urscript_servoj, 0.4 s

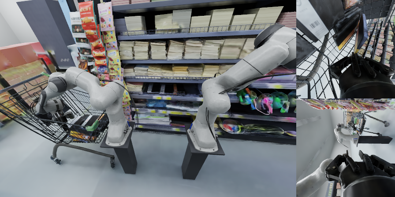R joints -99 35 52 -137 17 79 120, 233 -338 194, -32 95 0, 0 0 -100, 48. L joints 74 66 6 -77 20 92 -72, -12 800 -84, -56 -62 -55, -35 -43 83, 8. Camera -526 -7 689, 80 11 -58, 10 -99 -6
servoj([-1.7263, 0.6095, 0.9113, -2.3911, 0.3001, 1.3730, 2.0971]) # right
rq_move(116) # right
servoj([1.2879, 1.1577, 0.1040, -1.3386, 0.3431, 1.6107, -1.2612]) # left
rq_move(231) # left

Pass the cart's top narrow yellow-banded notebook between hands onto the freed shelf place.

servoj([1.2879, 1.1494, 0.1056, -1.3484, 0.3417, 1.5979, -1.2257]) # left
rq_move(255) # left
